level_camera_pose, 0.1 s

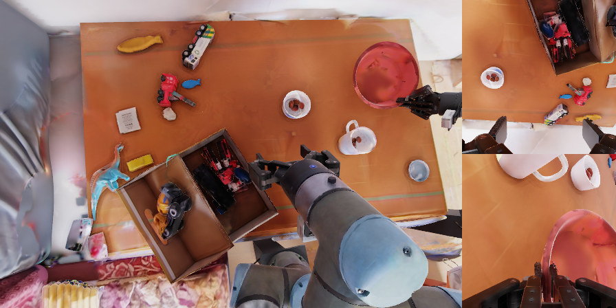R 670 872 298, -61 74 28, -51 -64 57, 11. L 145 533 68, -10 88 47, -98 -1 -17, 88. Camera 964, 9 99 12, 100 -9 0
R668718324439574528449436557011 L536633267490588547402499483088

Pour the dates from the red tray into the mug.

R669723326440575527459442571000
